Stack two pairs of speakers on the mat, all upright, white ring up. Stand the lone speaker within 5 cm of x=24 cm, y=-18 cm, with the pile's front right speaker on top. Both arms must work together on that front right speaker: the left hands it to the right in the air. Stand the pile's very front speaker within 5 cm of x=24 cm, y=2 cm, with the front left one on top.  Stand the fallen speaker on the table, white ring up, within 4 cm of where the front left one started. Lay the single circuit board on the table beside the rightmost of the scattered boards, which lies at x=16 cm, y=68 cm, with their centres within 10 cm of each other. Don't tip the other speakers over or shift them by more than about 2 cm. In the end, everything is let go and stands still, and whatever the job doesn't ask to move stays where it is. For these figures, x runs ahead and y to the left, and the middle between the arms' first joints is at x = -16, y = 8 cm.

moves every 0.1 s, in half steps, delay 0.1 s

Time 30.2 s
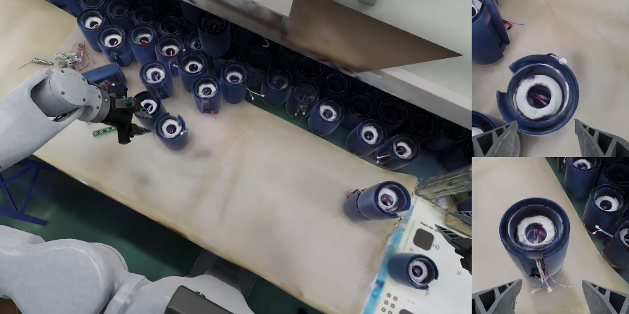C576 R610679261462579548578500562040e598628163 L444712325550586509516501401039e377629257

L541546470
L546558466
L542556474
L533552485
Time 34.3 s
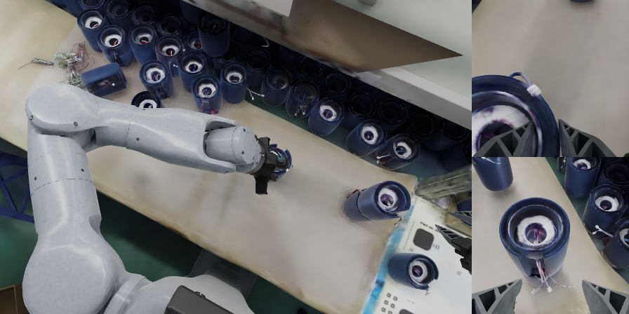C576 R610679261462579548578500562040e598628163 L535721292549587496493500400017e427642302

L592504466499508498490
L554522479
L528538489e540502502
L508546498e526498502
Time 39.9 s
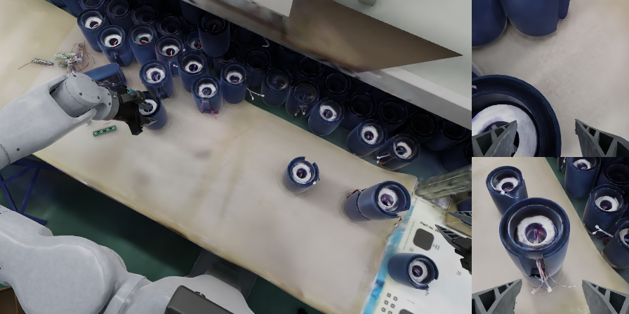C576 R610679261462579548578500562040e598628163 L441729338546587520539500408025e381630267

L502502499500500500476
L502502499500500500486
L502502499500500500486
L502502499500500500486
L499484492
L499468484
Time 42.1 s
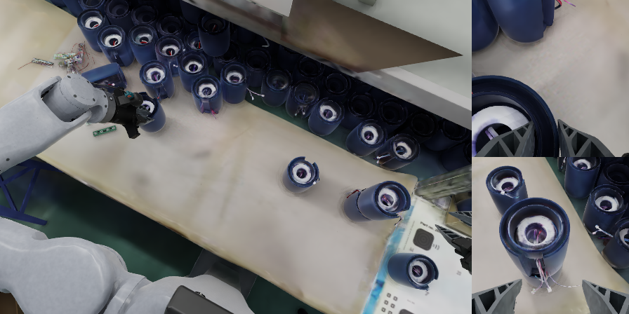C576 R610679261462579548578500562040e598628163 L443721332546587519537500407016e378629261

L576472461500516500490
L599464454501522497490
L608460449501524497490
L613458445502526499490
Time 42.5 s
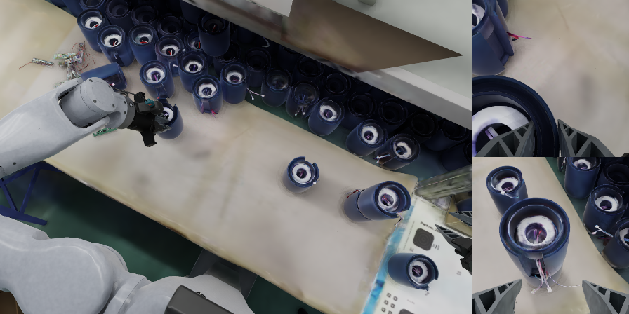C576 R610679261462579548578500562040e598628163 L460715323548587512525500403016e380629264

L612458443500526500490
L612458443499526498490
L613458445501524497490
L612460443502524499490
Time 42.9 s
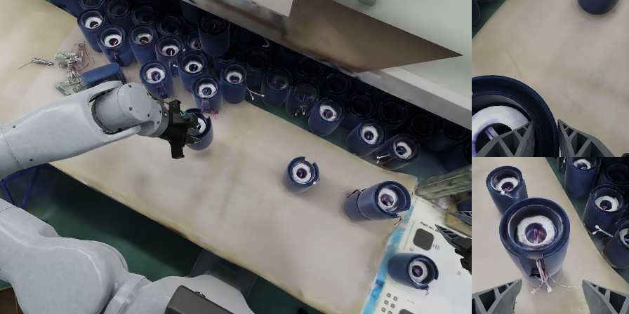C576 R610679261462579548578500562040e598628163 L482707312550587504508500400016e386629274

L611460441500526500490
L611460441499528498490
L610458444501526497490
L596464451502522499490e573508563
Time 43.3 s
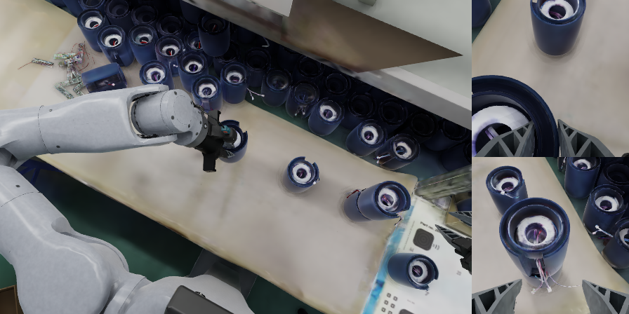C576 R610679261462579548578500562040e598628163 L504699300550587495491499400016e397629287

L585470456502520499490e570506553
L561482468500514500490
L541486478500510500490
L521492493
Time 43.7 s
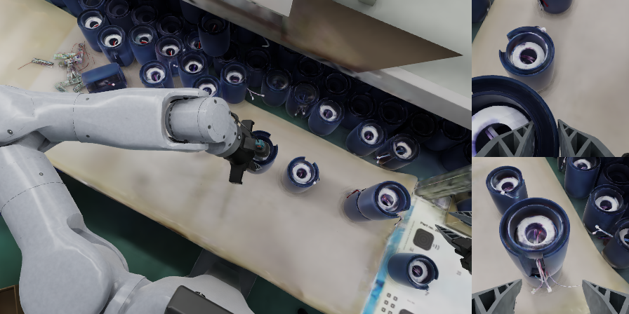C576 R610679261462579548578500562040e598628163 L517694293549587490480500402016e407630295

L508498498
hold
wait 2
L520502496
L537502492
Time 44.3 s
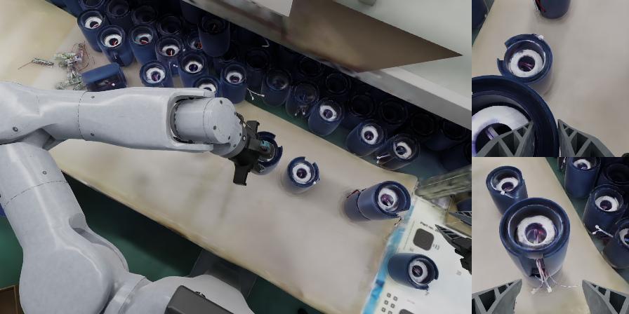C576 R610679261462579548578500562040e598628163 L519693293549587491480501402016e412630298

L567502485
L584502481e587490535
L597502475e601484533
L597502482
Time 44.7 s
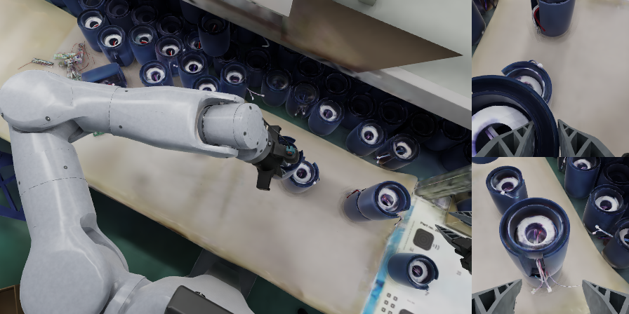C576 R610679261462579548578500562040e598628163 L534694290549587490480500402016e425630303

L579506483
L560512485
L533522492e541480504
L515528495e524472503
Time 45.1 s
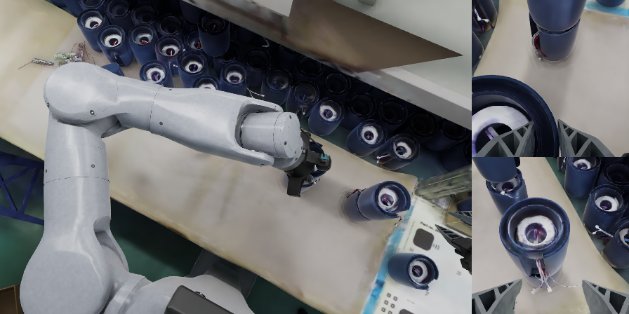C576 R610679261462579548578500562040e598628163 L548696286550586489480499402016e439629306

L500530506
L499528504
L501518502500500500525
L500510500500500500525e506488500
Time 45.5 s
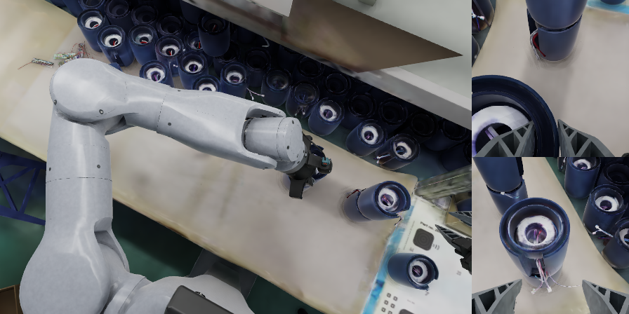C576 R610679261462579548578500562040e598628163 L548700287549586490480500402021e441627306

L500504500500500500519e504484501
L496504501
L497504499
L497504499
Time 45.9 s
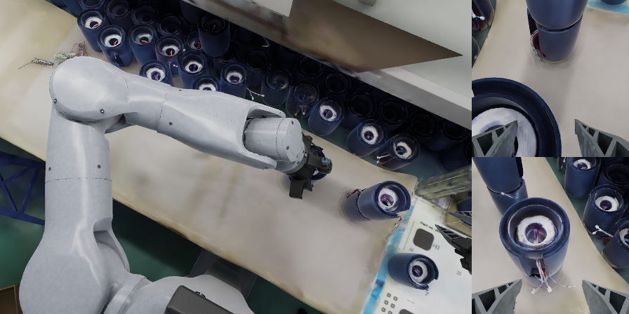C576 R610679261462579548578500562040e598628163 L548701287550586490480501402039e441626306

L497504499
L497504499
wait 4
L490480501
L480460504
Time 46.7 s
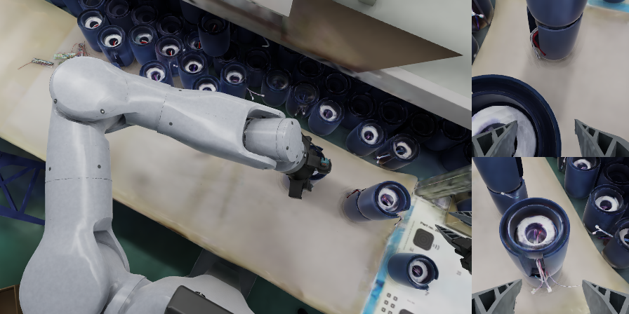C576 R610679261462579548578500562041e598628163 L547700287549587490479500402039e439624306

L457440518
L437434526e430440485
L410456546502494499500e401450473
L387480561504490499500
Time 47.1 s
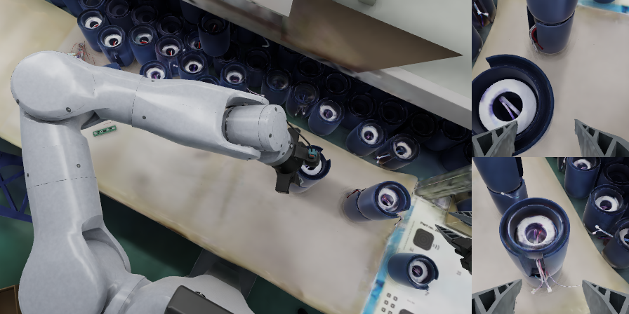C576 R610679261462579548578500562041e598628163 L535689291549586490480500402039e426619302

L379504568503476497500
L382514571503464497500
L384522571503460497506
L385524573503458495506
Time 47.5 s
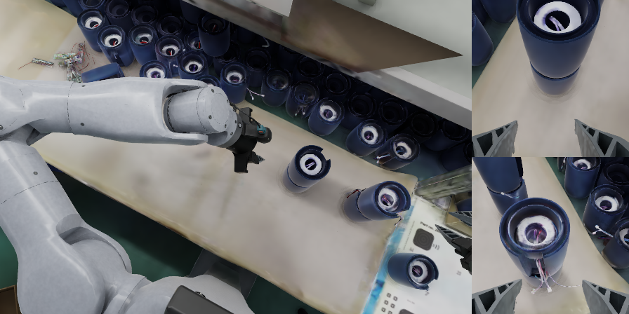C576 R610679261462579548578500562041e598628163 L511692305552586503501503400042e403621291

L384524571503458495505
L384524571503456495500
L383526569503456495500
L383528567503456495500
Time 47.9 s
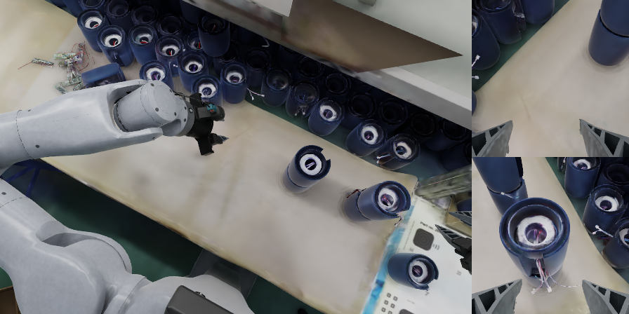C576 R610679261462579548578500562041e598628163 L488697319551583520530504405046e386627275

L380530564503456495500
L375532563503456497500
L374536559501456497500
L373536557501456496500
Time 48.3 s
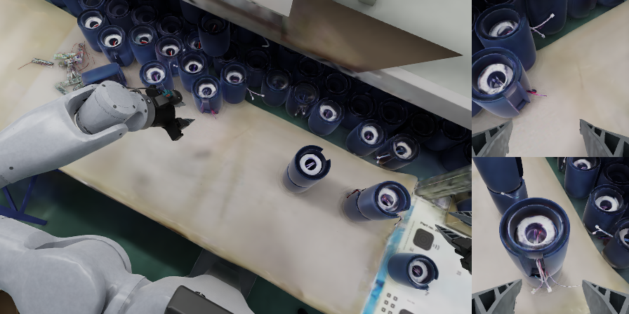C576 R610679261462579548578500562041e598628163 L464703332546581537557505418046e378632259

L372538553503454497500
L371540550503454497500e489492457
L372542541501456496500e492486467
L366544541502458499500
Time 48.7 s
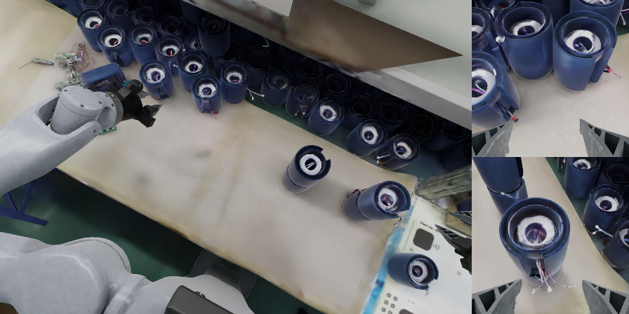C576 R610679261462579548578500562041e598628163 L440710343535578551580503440046e375633250

L365546539501458497500
L366546534501456497500
L366546534501456497500
L371542535503458497500
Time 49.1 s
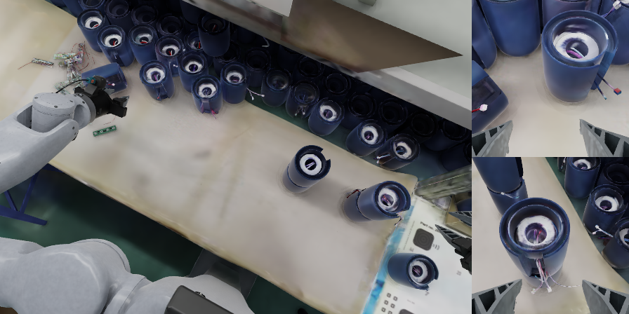C576 R610679261462579548578500562041e598628163 L413719350520577561595501467046e375633248

L383538533504462499500
L400534528501468497500e505492528
L427524521500476500500e504490526
L445518513501484502500
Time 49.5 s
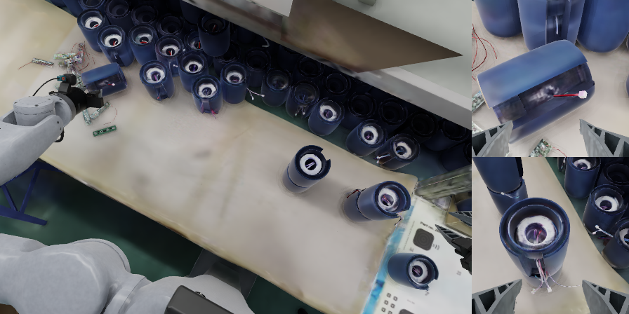C576 R610679261462579548578500562041e598628163 L393726356506575565600500491046e375633250

L475508506500492500500
L490502501
hold
hold
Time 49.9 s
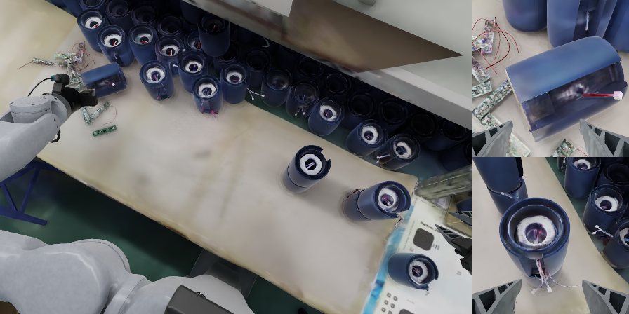C576 R610679261462579548578500562041e598628163 L390727357504576565600500494046e376632253

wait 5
L499504504500488500500
L500510506500476500500
L511516507500466500500
L511520507500456500500
L516520510500460500500
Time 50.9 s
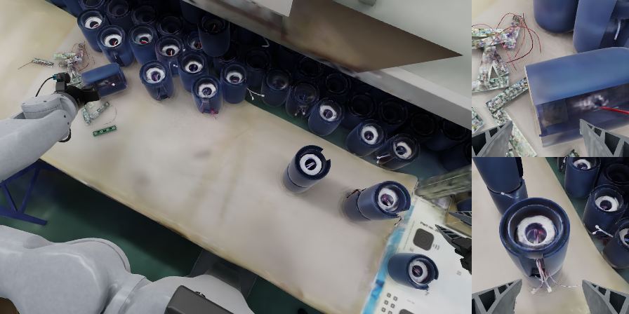C576 R610679261462579548578500562041e598628163 L388729359485575564597500522046e378632258

L512522511500468500500
L504526518500484500500
L495530523
L490532520
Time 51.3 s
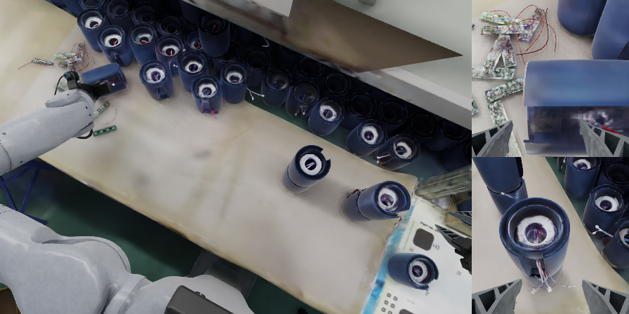C576 R610679261462579548578500562041e598628163 L390734363477575562593499537046e382631269

L489532518
L492520509499500503460
L496508499499500503460
L498506494498502501468
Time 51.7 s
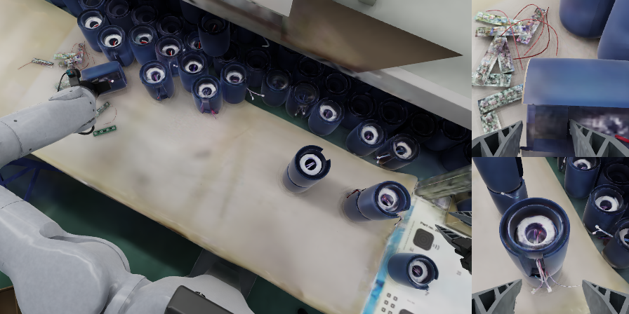C576 R610679261462579548578500562041e598628163 L388737366476575562593500537023e386631275

L501504496498502501478
L501504496498500501478
L501504496500500500478
L499486484
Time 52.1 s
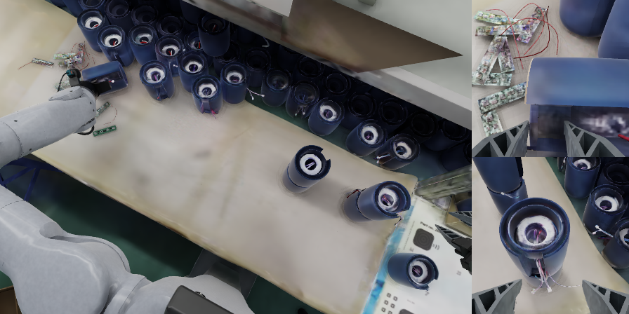C576 R610679261462579548578500562041e598628163 L388737366476575562593500537023e385631273

L499466471
L500454473
L503450484
L503468495
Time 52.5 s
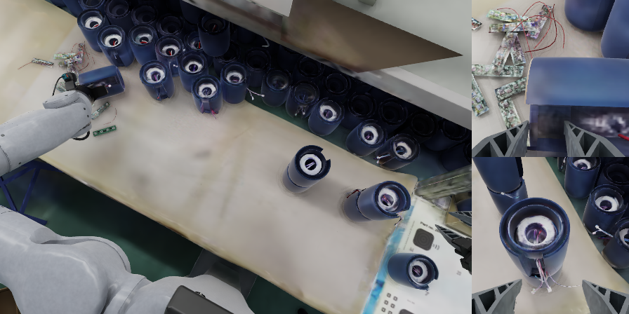C576 R610679261462579548578500562041e598628163 L388731359476576561593501536023e380632265

L501484504
L502492506
L502492506
L501494504
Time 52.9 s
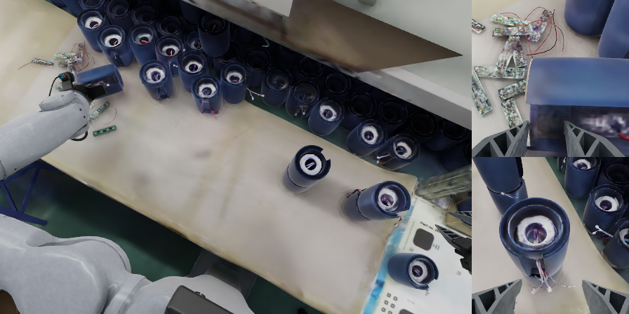C576 R610679261462579548578500562041e598628163 L388730359476575561593500536023e379632262

L501496504
L501498502
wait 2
L505498496502506508490
L508494491504510513490
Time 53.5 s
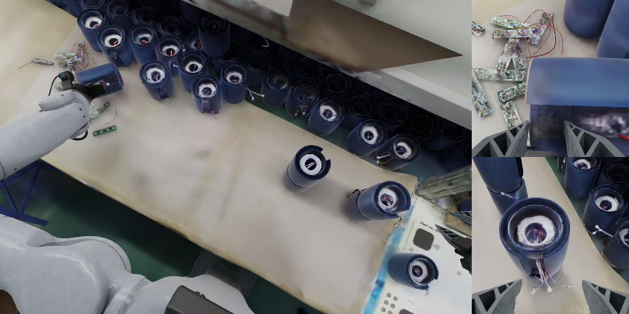C576 R610679261462579548578500562041e598628163 L388728360475573563594502535023e379632262

L516496478507518523490
L519494473512524532490
L528498464512528536490
L528496462513530540490
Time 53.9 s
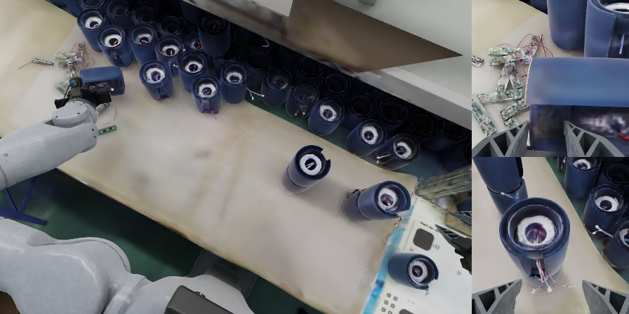C576 R610679261462579548578500562041e598628163 L392725356471560574596521521023e378632261

L530496461513530540490
L531498461513530540490
L531498461513532542490
L531498461511532543490
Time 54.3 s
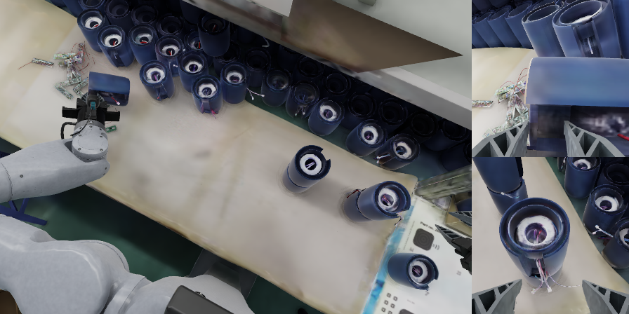C576 R610679261462579548578500562041e598628163 L398721350474541587588548504023e379632263

L530498461511530543490
L532498462513530542490
L537502463511532543490
L539506464512532544490
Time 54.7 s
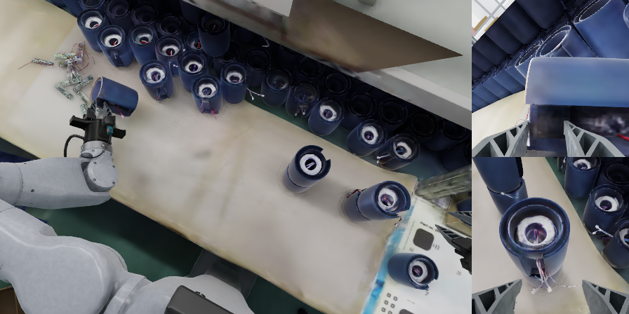C576 R610679261462579548578500562041e598628163 L406719344485523596569572493023e383633270

L540506468515530546490
L547510468515532546490e531532538
L551512469514534544490e503540497
L546512466514530544490
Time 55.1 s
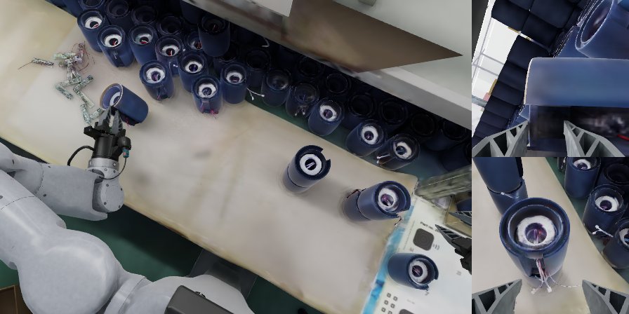C576 R610679261462579548578500562041e598628163 L417718339504508600540591491023e388638277

L539512464514528544490
L537512463514528544490
L540514473515526539490
L542514480513522534490
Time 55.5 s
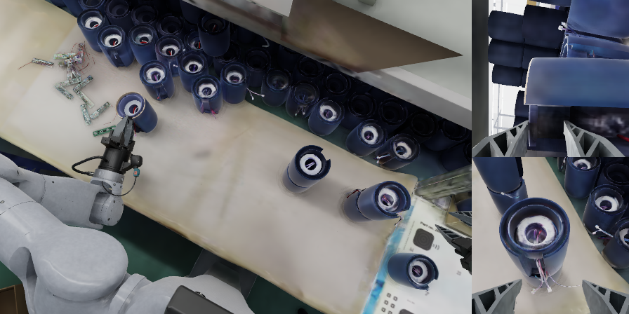C576 R610679261462579548578500562041e598628163 L427720333523501597509600497023e387645274

L541526504507512521490
L539536523502504508490
L526536521
L509534508e510536493
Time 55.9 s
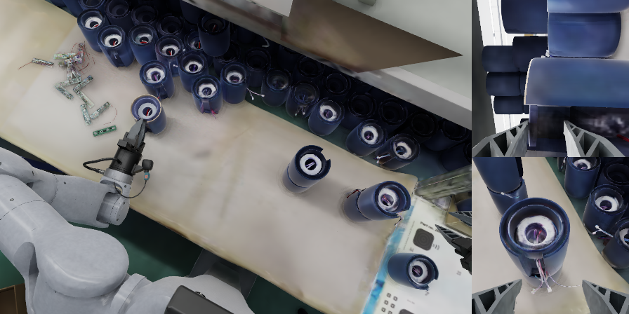C576 R610679261462579548578500562041e598628163 L435725335529500596500600500023e390650275

L499522498500500500518e500520485
L494510496498498501518
L497506497499500503514
L497506497
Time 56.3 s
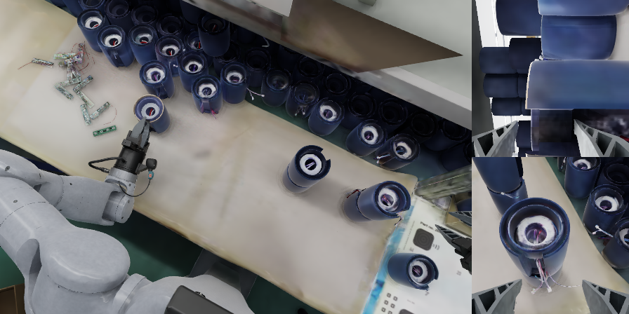C576 R610679261462579548578500562041e598628163 L435727336529499596501600501039e391654274

L495506497
L494508496
L497506497
L497504499
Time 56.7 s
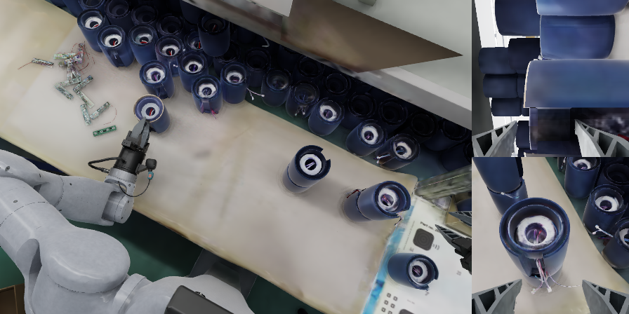C576 R610679261462579548578500562041e598628163 L434728336529499596500600501039e391654274

hold
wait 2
L495500477
L487500454
L481490435
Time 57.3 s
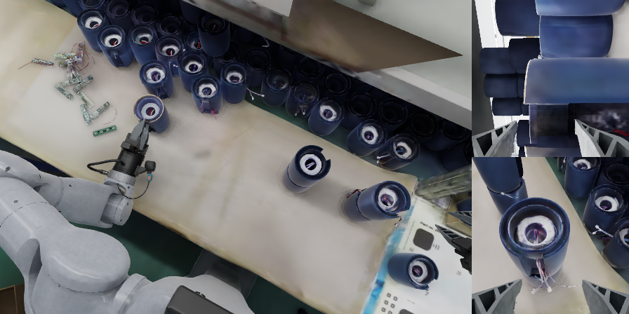C576 R610679261462579548578500562041e598628163 L433728331529500596500600500039e389653271

L478474431
L475470441
L478472452
L490482476
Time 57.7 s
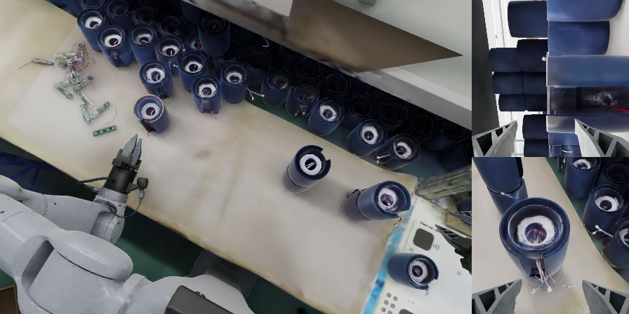C576 R610679261462579548578500562041e598628163 L430723320529500596500600500039e384651264

L495494491
L500496500
L501494502
L501494502
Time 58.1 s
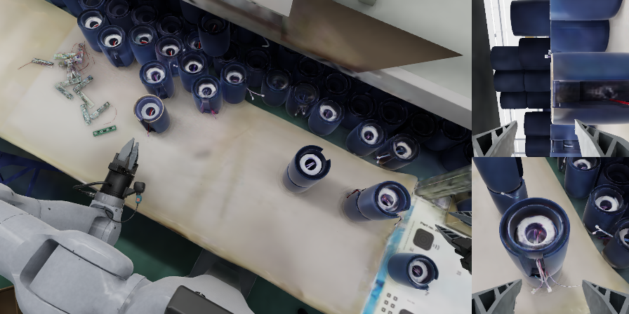C576 R610679261462579548578500562041e598628163 L429723318529500596500600500039e382649263

L503496501
hold
hold
hold
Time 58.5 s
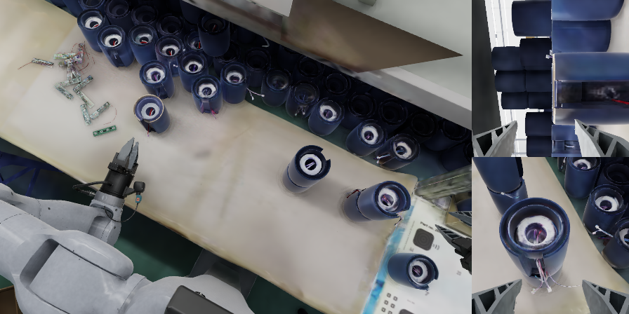C576 R610679261462579548578500562041e598628163 L429722319529500596500600500039e382649263

hold
hold
hold
hold
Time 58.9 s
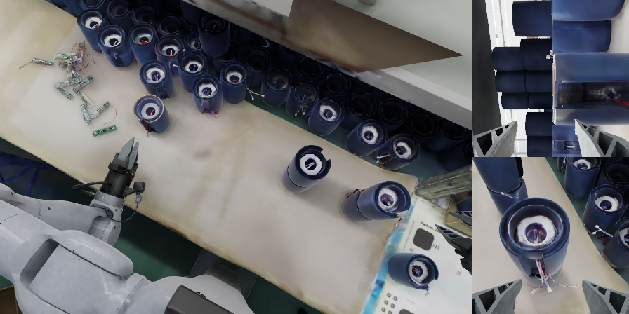C576 R610679261462579548578500562041e598628163 L429722319529500596500600500039e382649263

hold
hold
hold
hold
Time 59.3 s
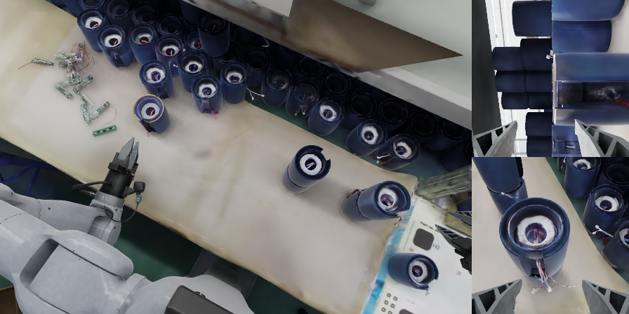C576 R610679261462579548578500562041e598628163 L429722319529500596500600500039e382649263

hold
hold
hold
hold
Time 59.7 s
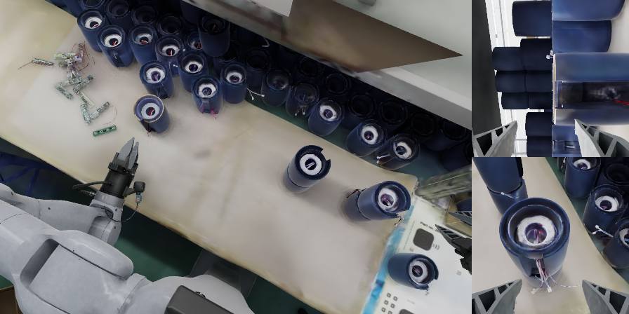C576 R610679261462579548578500562041e598628163 L429722319529500596500600500039e382649263

done
